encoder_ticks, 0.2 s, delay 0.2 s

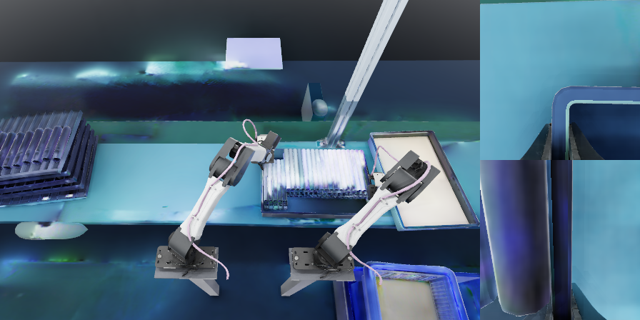R joints -49 140 78 -25 -9 -47, 283 -515 50, 15 6 -99, -2 -100 -7, 7. L joints -34 154 103 -12 -16 -31, 490 -45 53, 50 -1 -87, 1 -100 1, 8. Camera -185 26 1155, 51 2 -86, 2 -100 -2
1490,3639,2933,1761,1951,1509,7,1662,3804,3217,1906,1866,1697,8

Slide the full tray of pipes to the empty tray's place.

1489,3634,2900,1755,1943,1514,41,1660,3795,3185,1901,1871,1690,40
